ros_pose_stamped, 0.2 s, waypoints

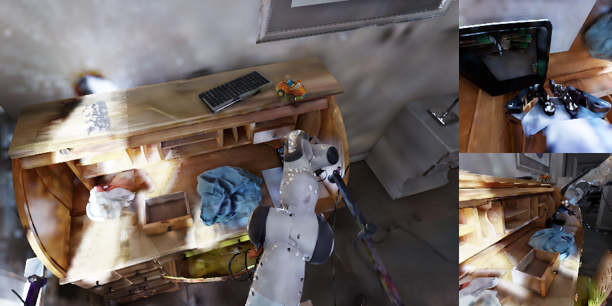R 733 -432 291, 64 18 -75, 0 97 23, 18. Camera 67 37 1334, 57 -17 -80, -27 -96 1
pose: {position: {x: 0.7329, y: -0.4317, z: 0.2910}, orientation: {x: 0.038, y: 0.935, z: 0.107, w: 0.337}}
gripper: {position: 0.0182}

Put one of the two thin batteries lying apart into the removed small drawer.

pose: {position: {x: 0.7358, y: -0.4510, z: 0.2801}, orientation: {x: 0.044, y: 0.936, z: 0.121, w: 0.328}}
gripper: {position: 0.0183}
